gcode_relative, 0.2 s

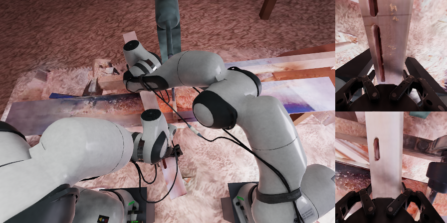R 586 171 35, 0 0 -100, 25 -97 0, 89. L 178 65 33, -26 -7 -96, 25 -97 1, 90. Camera 3 -1 910, 45 6 -89, -4 -100 -9

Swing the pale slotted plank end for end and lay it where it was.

T1 G91 G1 X0.2 Y-0.1 Z-4.2 A0.0 B0.0 C0.0 S89.6
T2 G91 G1 X0.5 Y0.5 Z-4.8
